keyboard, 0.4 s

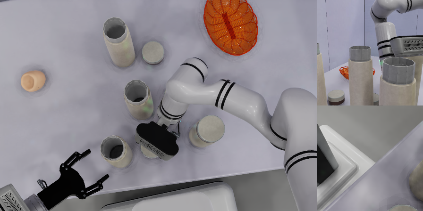R -18 1186 81, -24 90 -36, -84 0 55, 63. L -143 1046 28, 77 26 58, 60 -1 -80, 63. Camera 1214, 0 99 16, 100 0 0

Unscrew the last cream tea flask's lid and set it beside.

R> d5 r59 w5 i5 q1 l3 L> d22 r1 s43 q2
